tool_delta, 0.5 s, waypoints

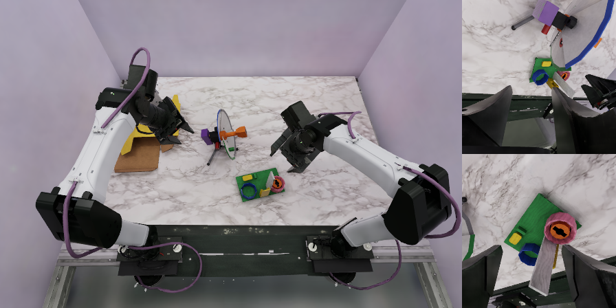R 177 717 371, -6 95 29, 72 24 -65, 75. L -143 611 403, 32 87 37, 75 -47 46, 48. Camera 848, 0 88 48, 100 0 0

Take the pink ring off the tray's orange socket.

R466541538471476537499 L536506528510461422501
